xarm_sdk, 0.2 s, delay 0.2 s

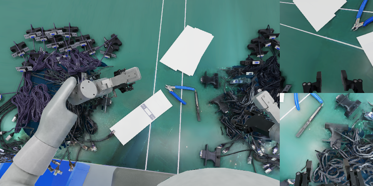R 374 -282 144, 51 37 -78, 69 -72 11, 54. L 496 152 127, 59 -48 -65, -80 -46 -38, 36. Camera 116 67 879, 39 4 -92, 11 -99 0
right.set_servo_cartesian([374.3, -282.4, 143.7, 172.2, -38.3, 48.5])
right.set_gripper_position(656)
left.set_servo_cartesian([495.8, 151.8, 127.0, -149.5, -41.4, -81.1])
left.set_gripper_position(429)

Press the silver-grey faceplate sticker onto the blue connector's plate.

right.set_servo_cartesian([336.1, -263.0, 126.1, 172.4, -31.0, 60.1])
right.set_gripper_position(648)
left.set_servo_cartesian([470.9, 130.0, 109.1, -153.8, -27.4, -96.2])
left.set_gripper_position(426)
